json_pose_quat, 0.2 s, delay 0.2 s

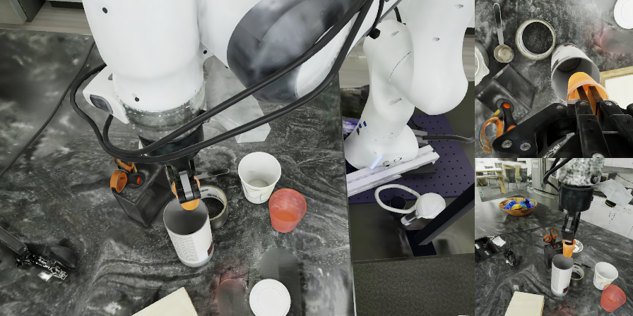R 484 312 255, -1 1 -100, -24 97 2, 7. Camera 426 573 722, -4 -55 -83, -100 7 0
{"arm": {"position": [0.484, 0.312, 0.255], "rotation": [0.005, 0.122, -0.992, -0.007], "gripper": 0.007}}

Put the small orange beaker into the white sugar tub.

{"arm": {"position": [0.495, 0.317, 0.243], "rotation": [0.002, 0.131, -0.991, 0.001], "gripper": 0.018}}
